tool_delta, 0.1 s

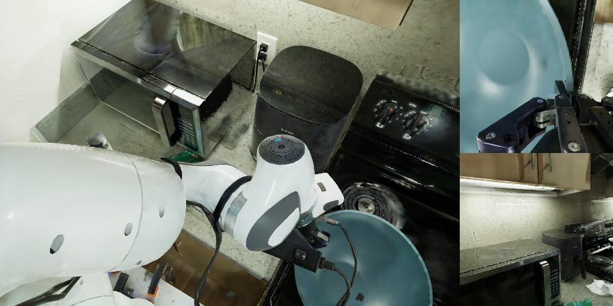R 164 715 211, 26 96 -14, -85 29 43, 6. Camera 900, 0 84 54, 100 0 0

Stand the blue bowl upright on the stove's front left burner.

R503504508501499501494
